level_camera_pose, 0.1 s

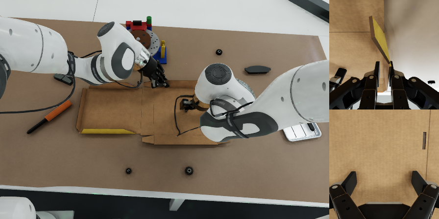R 163 833 463, 0 97 22, 100 0 0, 87. L 36 801 570, 58 81 0, 0 0 100, 17. Camera 837, 3 87 49, 100 -4 0
R541708366500597522600500500087 L509700392558581500500500600017

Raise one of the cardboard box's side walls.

R541712365500598521600500500087 L508699392557582500500500600000
